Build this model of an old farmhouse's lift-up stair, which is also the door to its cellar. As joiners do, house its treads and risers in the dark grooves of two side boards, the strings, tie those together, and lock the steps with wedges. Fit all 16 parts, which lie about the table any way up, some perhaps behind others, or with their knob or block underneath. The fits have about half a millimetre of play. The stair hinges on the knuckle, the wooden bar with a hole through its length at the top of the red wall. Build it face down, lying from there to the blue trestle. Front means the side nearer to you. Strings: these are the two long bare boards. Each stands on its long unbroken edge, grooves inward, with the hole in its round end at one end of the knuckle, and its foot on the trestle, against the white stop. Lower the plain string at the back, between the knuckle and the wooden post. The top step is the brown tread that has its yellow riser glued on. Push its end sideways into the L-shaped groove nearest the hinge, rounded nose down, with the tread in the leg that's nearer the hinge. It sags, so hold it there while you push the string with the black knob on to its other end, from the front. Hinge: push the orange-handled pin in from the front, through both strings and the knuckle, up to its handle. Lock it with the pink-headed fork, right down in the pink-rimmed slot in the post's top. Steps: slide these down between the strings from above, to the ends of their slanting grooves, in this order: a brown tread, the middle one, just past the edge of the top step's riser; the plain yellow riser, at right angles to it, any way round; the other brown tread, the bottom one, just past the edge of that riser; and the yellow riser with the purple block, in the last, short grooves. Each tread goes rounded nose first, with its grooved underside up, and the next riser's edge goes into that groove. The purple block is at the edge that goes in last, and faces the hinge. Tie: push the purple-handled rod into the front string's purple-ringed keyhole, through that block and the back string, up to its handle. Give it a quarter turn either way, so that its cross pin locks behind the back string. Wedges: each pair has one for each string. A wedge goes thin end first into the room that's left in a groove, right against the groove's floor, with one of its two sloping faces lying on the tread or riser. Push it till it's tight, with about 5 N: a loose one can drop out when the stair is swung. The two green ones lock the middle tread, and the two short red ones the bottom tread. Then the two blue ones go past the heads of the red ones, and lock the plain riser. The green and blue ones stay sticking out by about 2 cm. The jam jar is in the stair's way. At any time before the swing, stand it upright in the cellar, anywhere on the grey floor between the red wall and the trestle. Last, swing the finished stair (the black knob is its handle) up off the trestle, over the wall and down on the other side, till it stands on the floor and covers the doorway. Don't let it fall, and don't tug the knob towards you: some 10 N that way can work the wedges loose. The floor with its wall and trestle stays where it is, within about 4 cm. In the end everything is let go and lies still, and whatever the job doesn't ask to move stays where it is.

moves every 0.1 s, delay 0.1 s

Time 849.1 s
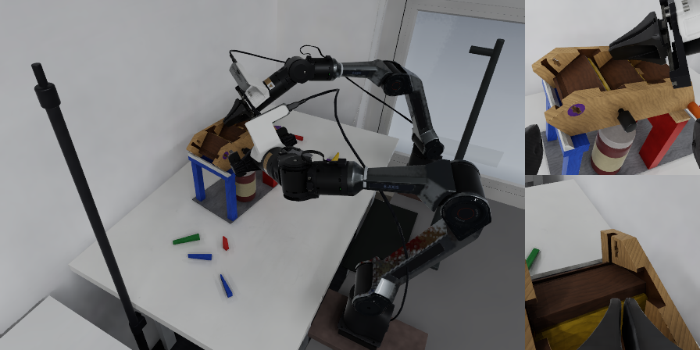C539 R477632458420556477457473586000 L496625420462530588586475545088

R500498501 L505505503500503498500
R500498501 L505505502500503498500
R500498501 L505505502500503498500
L505505503500503498500
R500498500 L505505503500503498500
R500498500 L505505503500503498500
R500498500 L505505502500503498500
R500498500 L505505502500503498500
R500498501 L505505503500503498500
R500498501 L505505503500503498500
L505505503500503498500
L505505502500503498500
L505505502500503498500
L505505503500503498500
L505505503500503498500
L505505503500503498500
L505505502500503498500
L505505502500503498500
L505505503500503498500
L505505503500503498500
L505505503500503498500
L505505502500503498500
L505505502500503498500
L505505503500503498500
L505505503500503498500
L505505503500503498500
L505505502500503498500
L505505502500503498500
L505505503500503498500
L505505503500503498500
L505505503500503498500
L505505502500503498500
L505505502500503498500
L505505503500503498500
L505505503500503498500
L505505503500503498500
L505505502500503498500
L505505502500503498500
L505505503500503498500
L505505503500503498500
L505505503500503498500
L505505502500503498500
L505505502500503498500
L505505503500503498500
L505505503500503498500
L505505503500503498500
L505505502500503498500
L505505502500503498500
L505505503500503498500
L505505503500503498500
R499503498 L508507501500503499500
R497506496 L510508500500503500500
R496508495 L511508499501503501500
R496511495501500499500 L511507499
R496514495 L510507499501502501500
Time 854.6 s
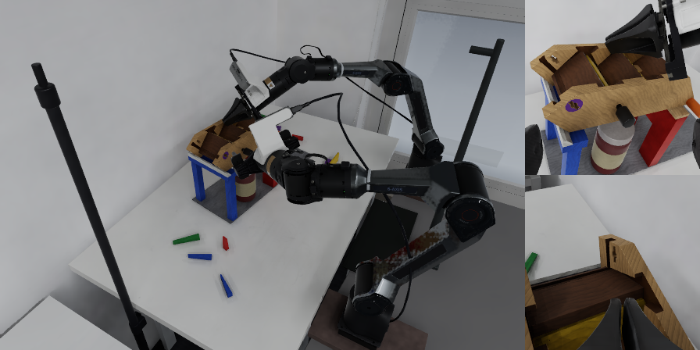C539 R477631457420555478457473586000 L498626419462529588586477545088

R495517495 L511507499
R495516496 L510507500501503501500
R496514497 L507506501
R497512499 L505505502
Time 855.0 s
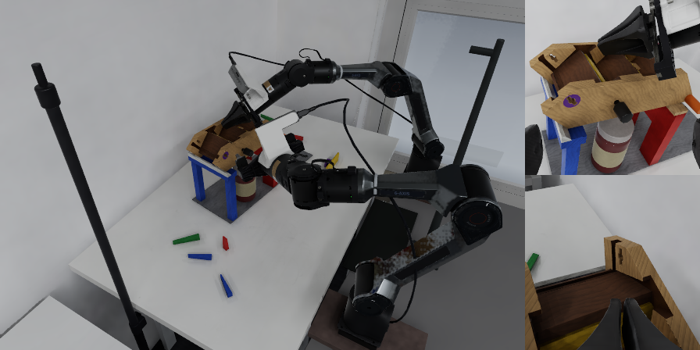C539 R476633456420555478457472586000 L499627418461527588587479545088

R497511500 L504504502500503498500
R498510500 L505504502500503498500
R498510500 L505504503500503498500
R498510500 L505504503500503498500
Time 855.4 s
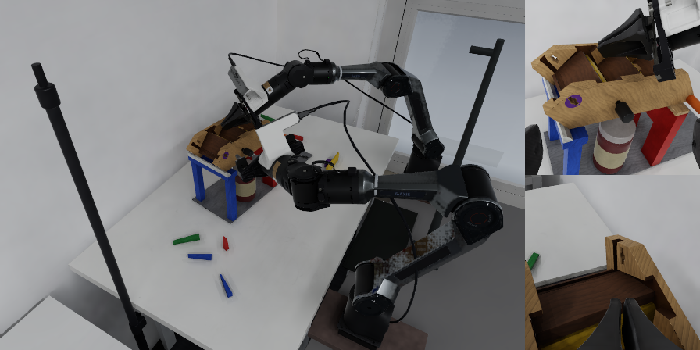C539 R476633456420555478457472586000 L499627418460527588587479545088

R498510500 L505505503500503498500
R498510500 L505505503500503498500
R498510500 L504505503500503498500
R498510500 L504505503500503498500
R498510500 L504505503500503498500
R498510500 L504505503500503498500
R498509500 L504505503500503498500
R499506500 L504505502500503498500
R500502500 L504504502500502498500
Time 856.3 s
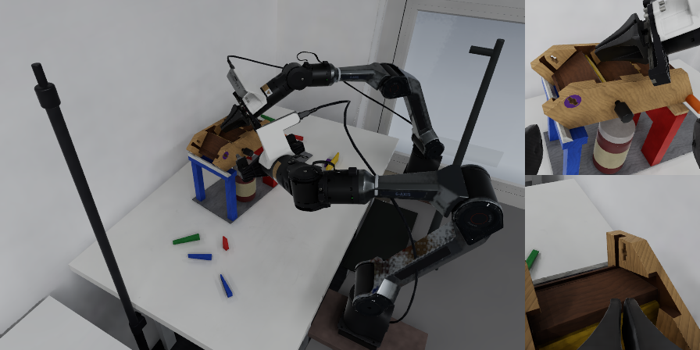C539 R476636456420556478457473586000 L500627418461527588587479545088

L502504502
L501503502
L501503501
L501502501
L501502501
L501502501
L501502501
L501502501
L501502501
L501502501
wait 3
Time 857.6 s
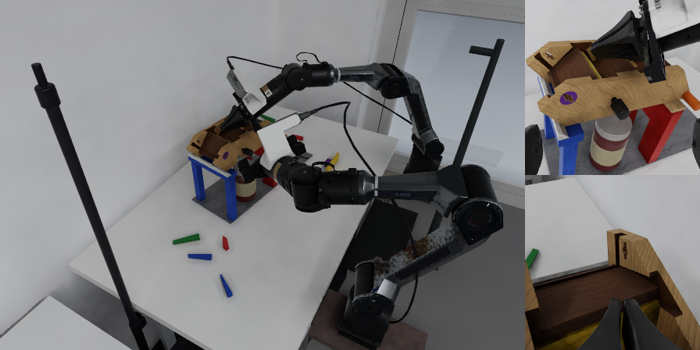C539 R476636456420556478457473586000 L500628418462527588587479544088

R498501500501499501500
R495502499502498501500
R494505498
R494507496
R496504496
R496500496
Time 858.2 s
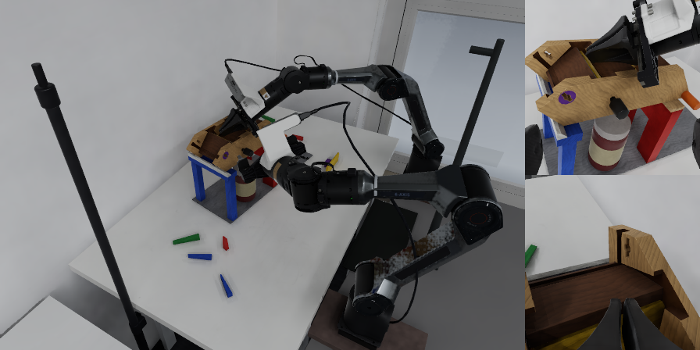C539 R474639456421557478456471585000 L501628418462527589587479544088

R497498497
R497498497
R497499497
R497499498
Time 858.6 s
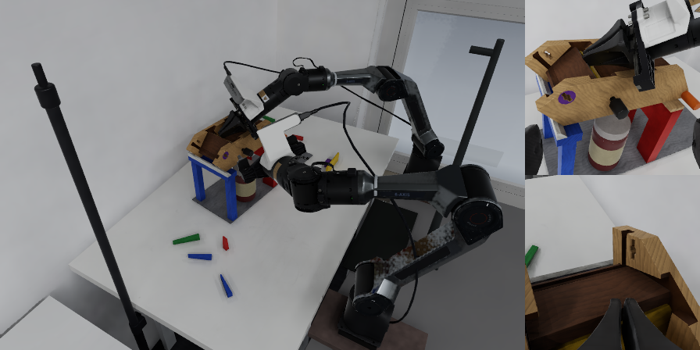C539 R474639455421557478455471585000 L501628418462527589587479544088

R498498499
R498499499
R498499499
R498499499
R498499499
R498499499
R498499499
R498499499
R498499499
hold
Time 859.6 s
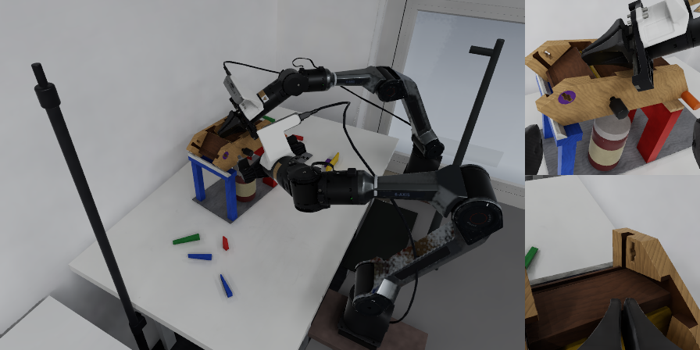C539 R474639454421556478456471585000 L501628418462527589587479544088

hold
hold
R500504498
R501507498500500499500
R501506498
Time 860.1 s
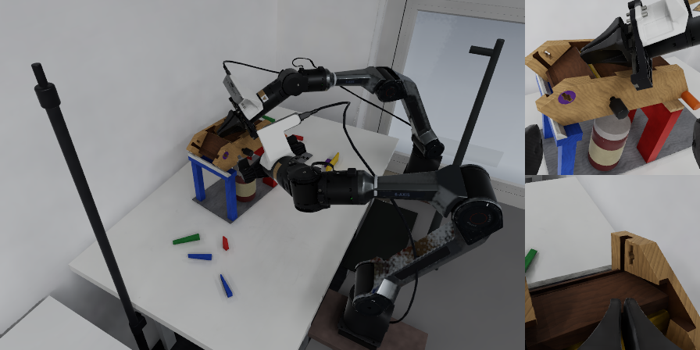C539 R473638454420556478456471585000 L501628418462527589587479544088

R501510497500500497500
R502513496501499496500
R502516496501499496500
R503518495501499495500
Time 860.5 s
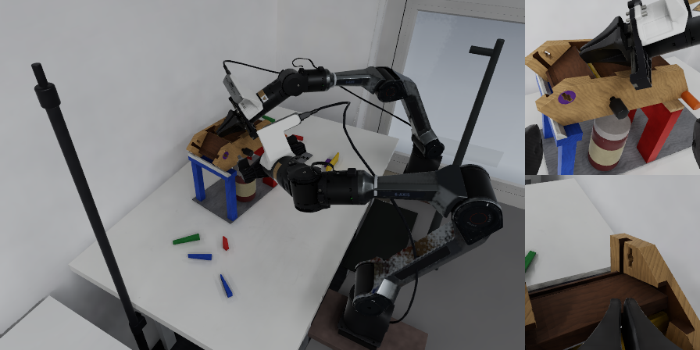C539 R473638454420555478456470585000 L501628418462527589587479544088

R503518495500499495500
R503518495500499495500
R503518495501499495500
R503518495500499495500
R502518496500499495500
R502518496501499495500
R503518496500499495500
R503518495500499495500
R503518495500499495500
R502518496500499495500
R502518496500499495500
R503518496500499495500
R503518495500499495500
R502518495500499495500
R502518495500499495500
R501518494500499496500
R501518494500499496500
R501518494500499496500
R501518494500499495500
R501518494500499495500
R501517495500499496500
R502518495501499496500
R502518495501499495500
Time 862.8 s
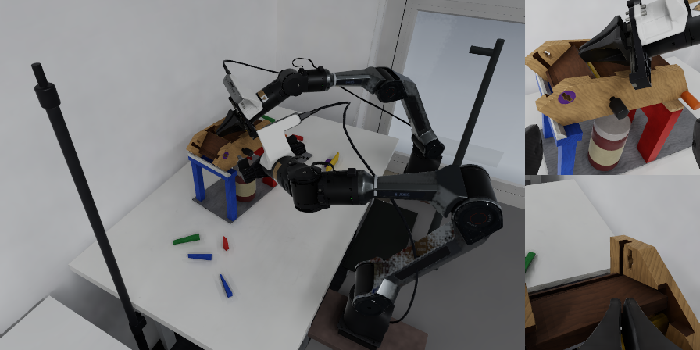C539 R473638454419555478456469585000 L501628418462527589587478544088

R502518495500499495500
R502518495500499495500
R502518495501499495500
R502518495500499495500
R502518495500499495500
R502518495501499495500
R501514496500499497500
R501509498
R501505499500500499500
R500501500
hold
R500502499
R501504500
R502504500
R502505500
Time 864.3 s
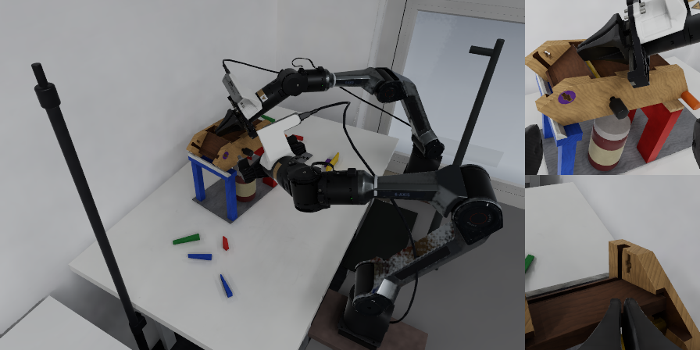C539 R472637454419554478456469585000 L501628418462527589587478544088

R502505500
R502505500
R502505500
R502505500
R502504500
R502504500
R502504500
R501503500
R501503500
R501503500
R501503499
R501503499
R501503499
R501503499
R501503499
R501503499
R501502500
R501502499
R501502499
hold
hold
hold
R501502499
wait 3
R503497502
R506492505
R508488508
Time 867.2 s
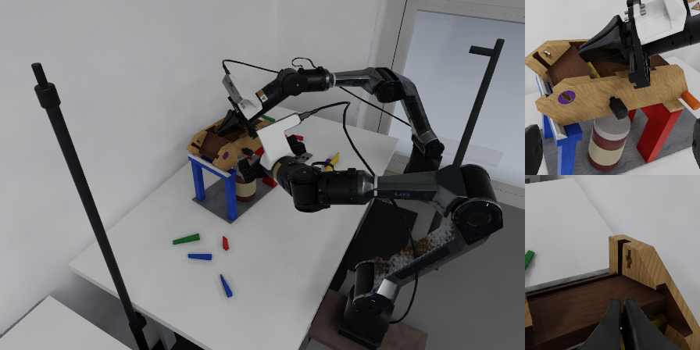C539 R473638454420556478456470584000 L501628418462527589587478544088

R509482510
R507481509
R505480507500500504500
R502479508500501505500
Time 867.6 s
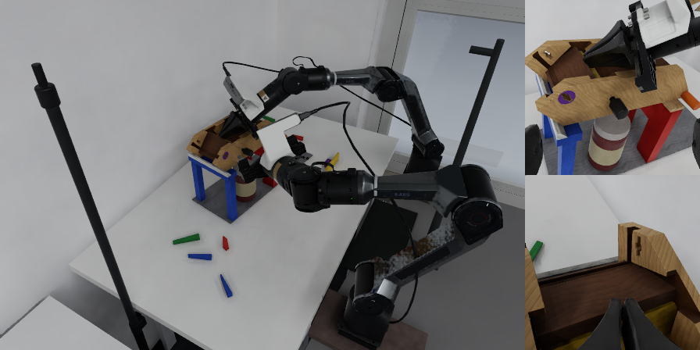C539 R475640454423559477454472584000 L501628418462527589587478544088

R501478509500501505500
R500478508500501505500
R500478508500501506500
R500478509500501506500
R500478508500501505500
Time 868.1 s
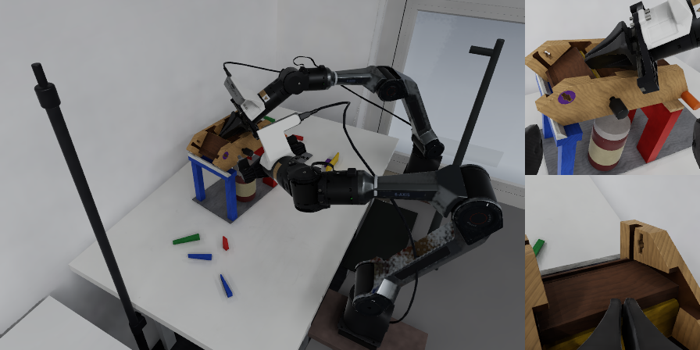C539 R475640454423559477453472584000 L501628418462527589587478544088

R500478508500501505500
R500478509500501505500
R500478509500501505500
R500478509500501505500
R499478509500501505500
R499478509500501505500
R499479508500501505500
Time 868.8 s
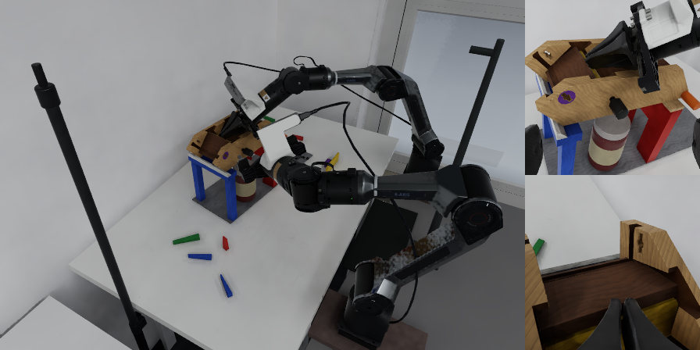C539 R475639455423559477453472584000 L501628418462527589587478544088

R500480507500501505500
R500481506500501505500
R500481507500501505500
R499482507500501505500
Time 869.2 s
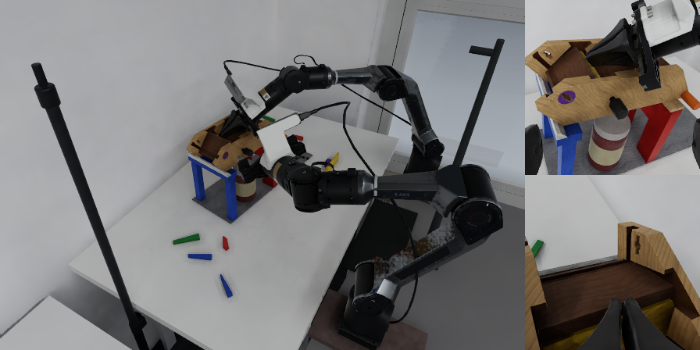C539 R475639455423559477453472584000 L501628418462527589587478544088

R499483507500501504500
R499484506500501504500
R499484506499501504500
R499484507499501504500
R499484507500501504500
R499484507500501504500
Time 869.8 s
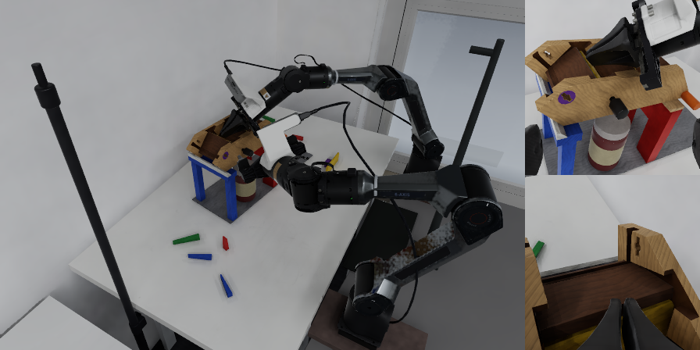C539 R476638454423559477453472584000 L501628418462527589587478544088

R499484507500502504500
R499484507500502504500
R499484507500501504500
R499484507500501504500
R499484507500501505500
R499484507500501504500
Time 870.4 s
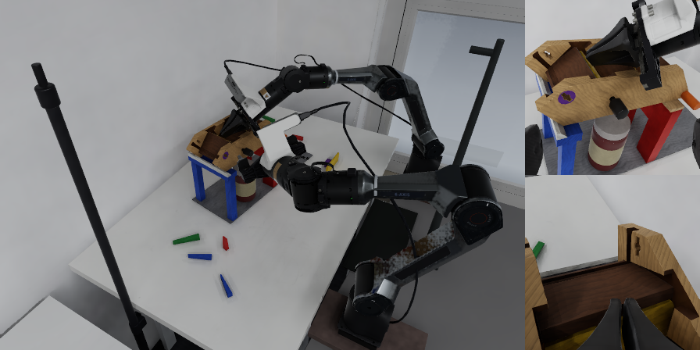C539 R476639454423559477453472584000 L501628418462527589587478544088

R499484507500501504500
R499483507500501505500
R499483507500501505500
R499483507500502505500
R499483507500502505500
R498483507500502505500
R498483507500501505500
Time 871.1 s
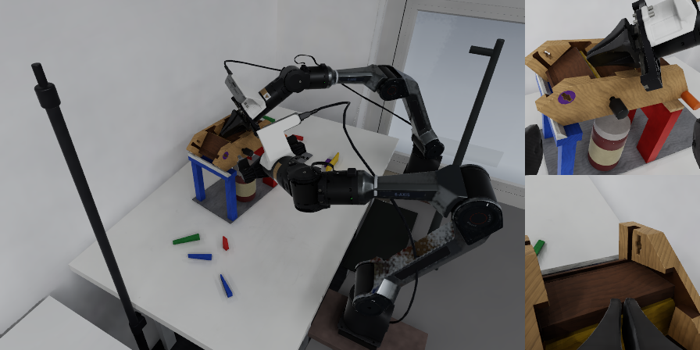C539 R476639455423559477453472584000 L501628418462527589587478544088

R498483507500501505500
R498483507500502505500
R498483507500502505500
R498483507500502505500
R498483507500501505500
R498483507500501505500
R498482507500501505500
R498483507500501505500
R498483507500501505500
R498483507500502505500
R498483507500502505500
R498483507500502505500
R498483507500501505500
R498483507500501505500
R498483507500502505500
R498483507500502505500
R498483507500501505500
R498483507500501505500
R498483507500501505500
R498483507500502505500
R498483507500502505500
R498483507500502505500
R498483507500501505500
R498483507500501505500
R498483507500501505500
R498483507500501505500
R498483507500502505500
R498482507500502505500
R498483507500502505500
R498483507500501505500
R498483507500501505500
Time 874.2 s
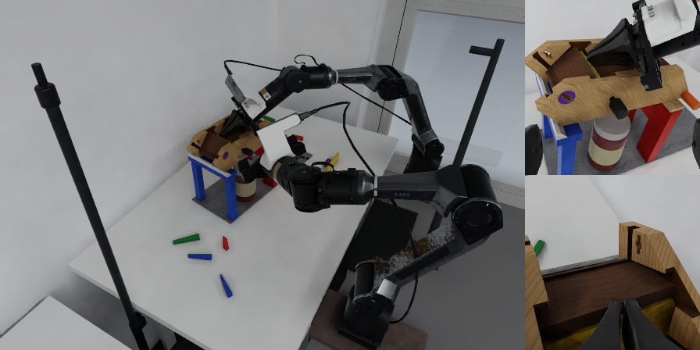C539 R476639455423559477453472584000 L501628418462527589587478544088

R498483507500501505500
R498483507500502505500
R498483507500502505500
R498482507500502505500
R498483507500501505500
R498483507500501505500
R498483507500501505500
R498483507500501505500
R498483507500501505500
R498483507500502505500
R498483507500502505500
R498484506500501504500
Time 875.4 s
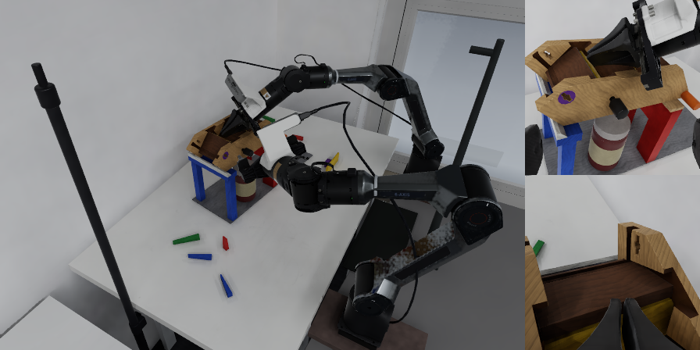C539 R476638455423559477453472584000 L501628418462527589587478544088

R498486506500501504500
R498486506500501504500
R499488506500501503500
R499487505500501503500
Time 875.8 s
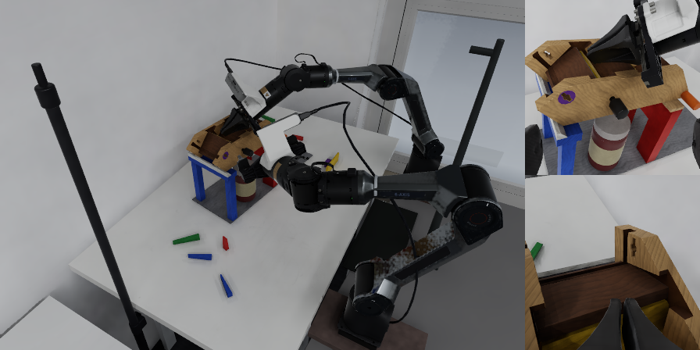C539 R476638455422558477454471584000 L501628418463527589587478544088

R499487505500501503500
R499488504500501503500
R499488504500501503500
R499488504500501503500
R499489504500501503500
R499489504500501503500
R499488505500501503500
R499489505500501503500
R499489504500501503500
R499489504500501503500
R499489504500501503500
R499489504500501503500
R499489505500501503500
R499489504500501503500
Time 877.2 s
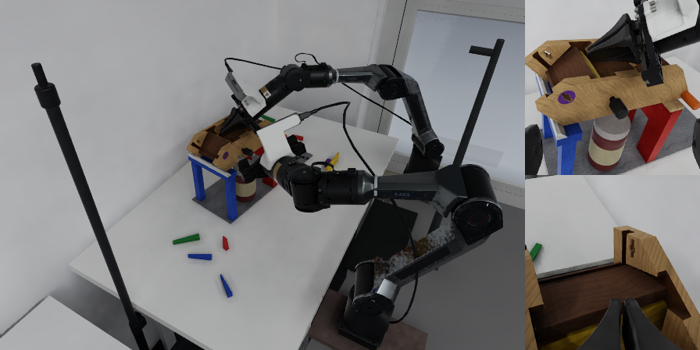C539 R476637455422558477454471584000 L501628418463527589587478544088

R499491504
R499492503
R499493503
R499493503
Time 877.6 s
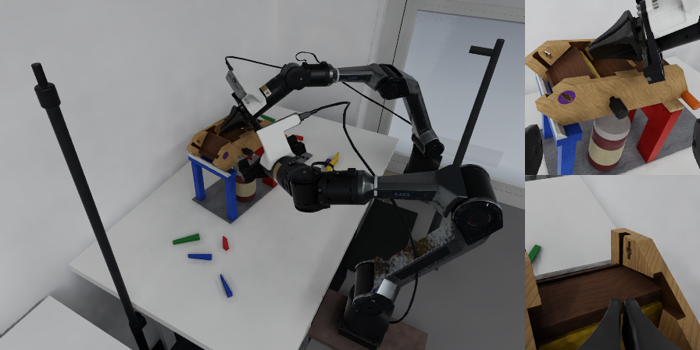C539 R476636455421557477454471584000 L501628418463527589587478544088

R498494503
R498494503
R499494503
R498494503
R509487506503500501529
R519480509505498500529
R530476512508497499520
R536477515510496498500
R532484513510496497500
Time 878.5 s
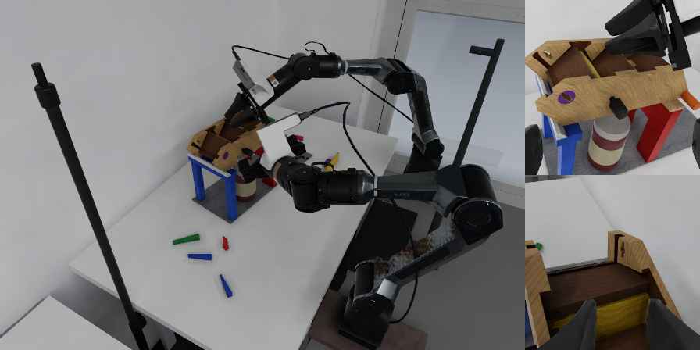C539 R482629457421557477453467582029 L501628418463527589587478544088

R533489513510496496500
R535492513510496495500
R538493514511496495500
R540494515511496495500
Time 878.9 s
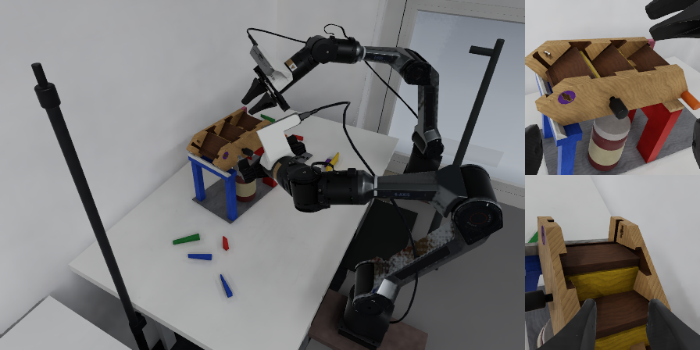C539 R495620461423561479448460576029 L501628418463527589587478544088

R540496515511496494500
R540499514511496494500
R539509515511496491500
R539518517511496489500
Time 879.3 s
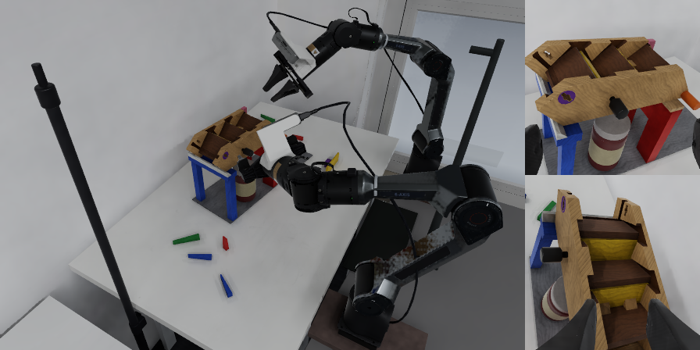C539 R509614465425564482444454569029 L501628418463527589587478544088

R537524517511496488500
R529538517510497486500
R521548516509497484500
R516557516509498482500
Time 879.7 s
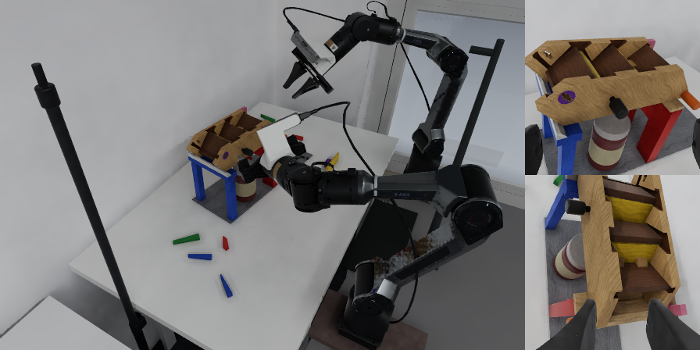C539 R520616470430570485438452563029 L501628418463527589587478544088

R510548512507499485500
R509548511506499485500
R509551512505499484500
R511558514505499482500
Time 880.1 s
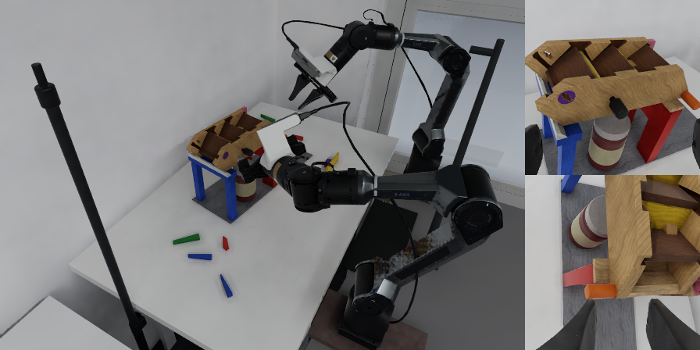C539 R524627473438578488433456559029 L501628418463527589587478544088

R509550511504499484500
R511551510504499483500
R513555510505499482500
R516564512505499479500
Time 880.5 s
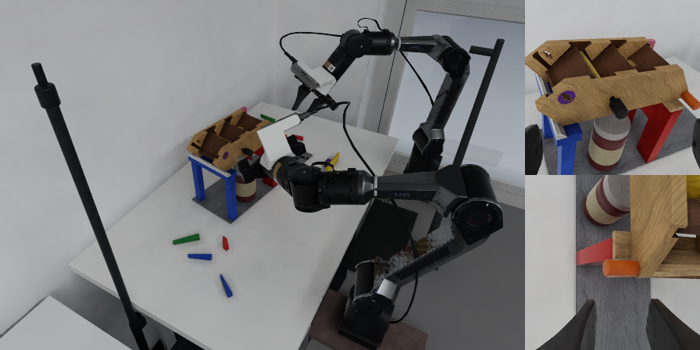C539 R527636476446583491429460557029 L501628418463527589587478544088

R513555510504499482500
R515555511504499481500
R518557511504499480500
R522563513504499478500
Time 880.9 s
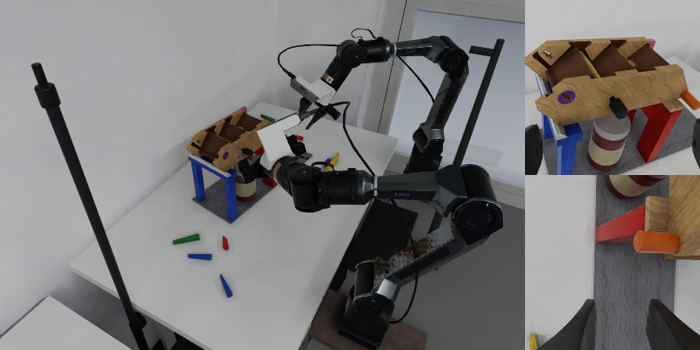C539 R531646478455589493424466556029 L501628418463527589587478544088

R518554510504499481500
R522553510503499481500
R525554511503498480500
R531559512503498478500
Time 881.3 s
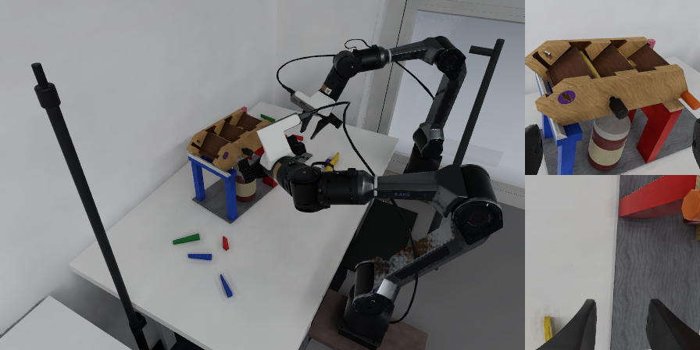C539 R536656481465594495421473555029 L501628418463527589587478544088

R526551510503498480500
R529549509503498480500
R530547509503498480500
R533548509502498479500
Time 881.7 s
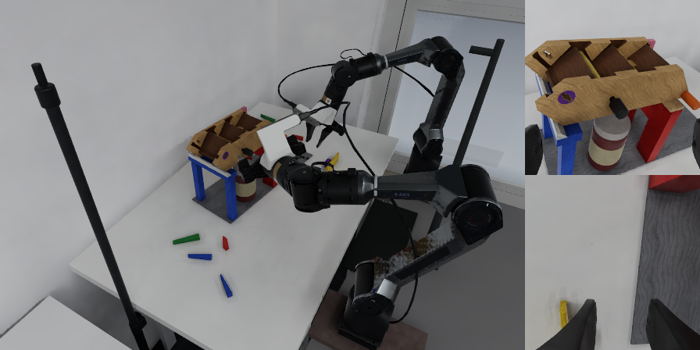C539 R542666483476597497418481554029 L501628418463527589587478544088

R532545509502498479500
R526537506502499482500
R526533505501499483500
R526532505501499483500
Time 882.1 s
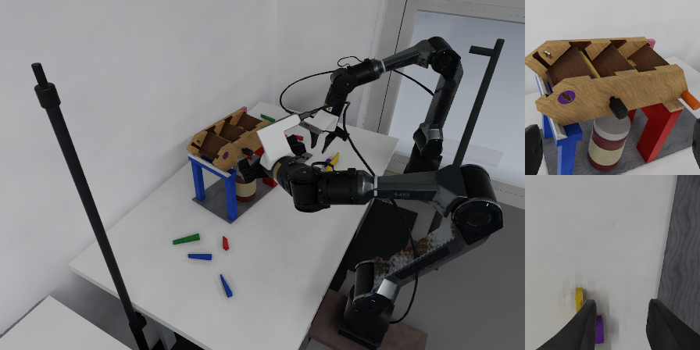C539 R546671485482598498417486553029 L501628418463527589587478544088

R527532505501498483500
R527532504501498483500
R526531504501498483500
R526530504501498483500
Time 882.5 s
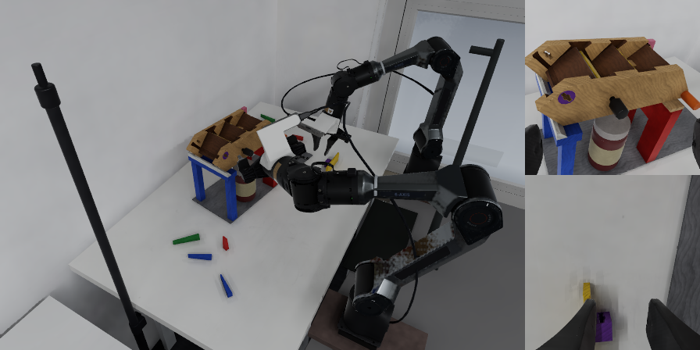C539 R548674485485599498416489553029 L501628418463527589587478544088

R526529505501498483500
R527529505501498483500
R525527504501499484500
R523525503501499485500
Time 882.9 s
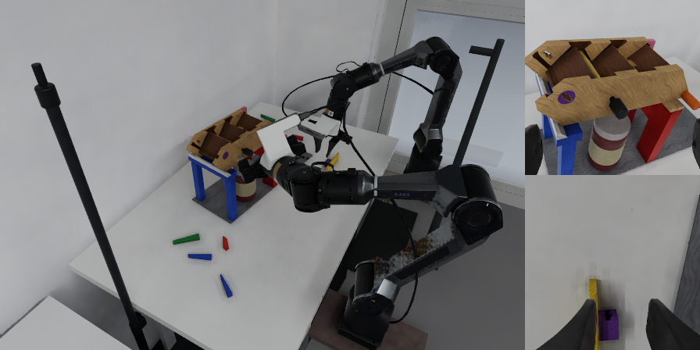C539 R550676486488599498416491553029 L501628418463527589587478544088

R522524503501499485500
R522523503501499485500
R522523502501499485500
R522523502500499485500
R522523502500499485500
R522523502500499485500
R522523502500499485500
R522523502500499485500
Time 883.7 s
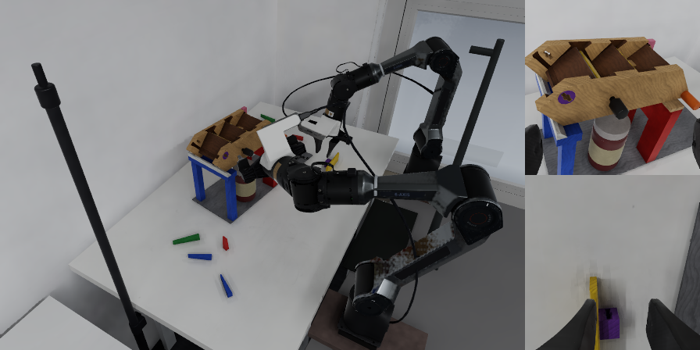C539 R550677487489599499415492553029 L501628418463527589587478544088

R520519501500499487500
R515511501501499491500
R510505500501499495500
R507503500501499496500
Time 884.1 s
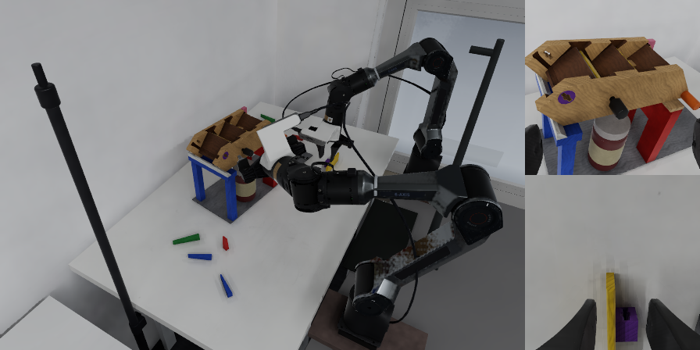C539 R553681487497600498415498552029 L501628418463527589587478544088

R506502500500500496500
R506502499500500497500
R506502499500500497500
R505502499500500497500
R505502499500500497500
R505502500500500497500
R505502499500500497500
R505502499500500497500
R505502500500500497500
R505502499500500497500
R505502499500500497500
R505502499500500497500
R505502500500500497500
R505502499500500497500
R505502499
R505502499
R504501500
R504501500
R505502500
R504502499
R504501500
R504501500
R504501499
R504502500
R504502500
R504501499
R504501499
R504501500
R504502500
R504502499
R504501499
R504501500
R504501500
R504501499
R504502500
R504501500
R504502500
R504502499
R504501499
R504501500
R504501500
R504502499
R504502499
R504501500
R504501500
R504502499
R504501499
R504501500
R504501500
R504502499
R504501499
R504501500
R504502500
R504502500
R504501499
R504501499
R504501500
R504502500
R504502499
R504501499
R504501500
R504502500
R504502499
R504501499
R504501500
R504512500
R505522500
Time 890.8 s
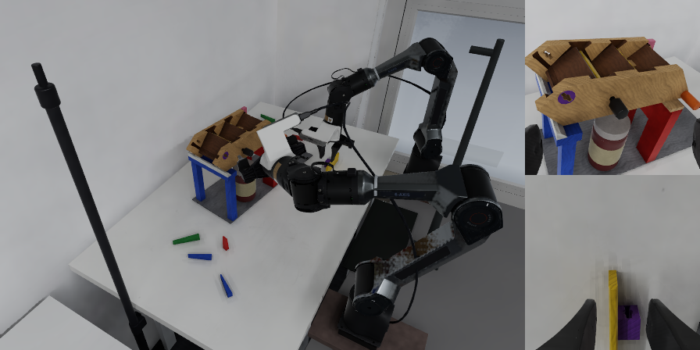C539 R554681487498600499415499552029 L501628418463527589587478544088

R504520500
R502520500
R501518500
R501519501500499499500
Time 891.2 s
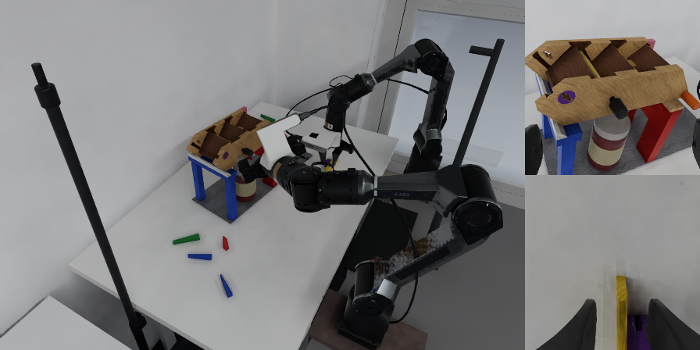C539 R555687487500600499415501553029 L501628418463527589587478544088

R501514500
R501512500
R502511500
R502512500
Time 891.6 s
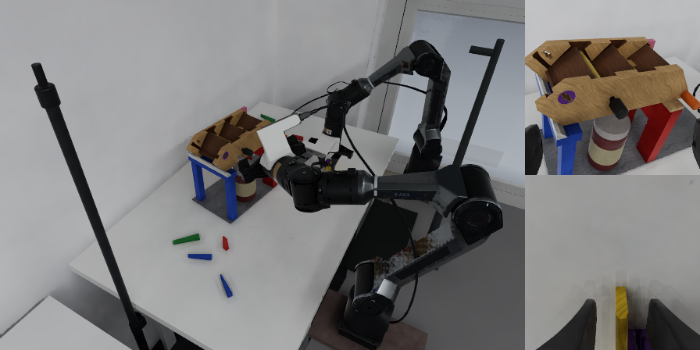C539 R555692487500600499415501552029 L501628418463527589587478544088

R502511500
R501511500
R501511500
R502509500
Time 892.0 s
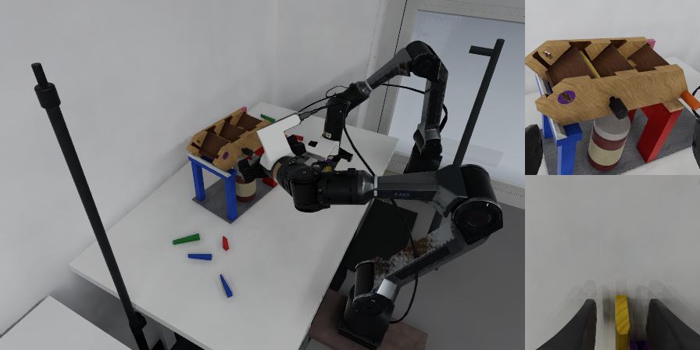C539 R555695487500600499414501552029 L501628418463527589587478544088

R502506499
R502503499
R502502499
R502502499
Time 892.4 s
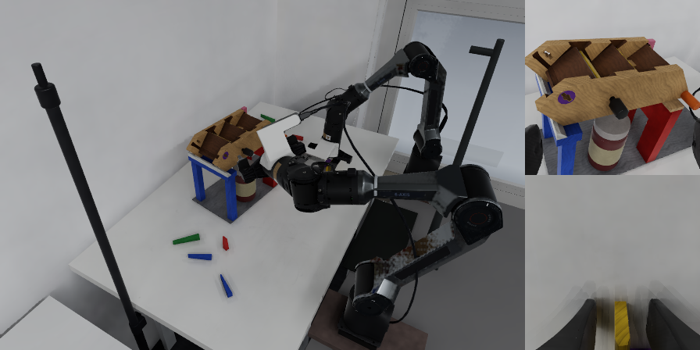C539 R556696488501600499414501552029 L501628418463527589587478544088

R502502499
R502501499
R502501499
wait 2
R501500499500500499472
R501500499500500499472
R501500499500500500486
R500500499500500500495
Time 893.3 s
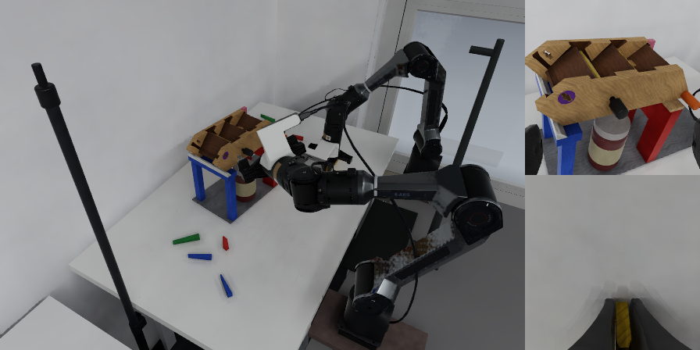C539 R556697488501600499414501552006 L501628418463527589587478544088

R500500499500500500495
R501500499500500500495
R501492499
R501485500
R501478500
R499473500
R498478500
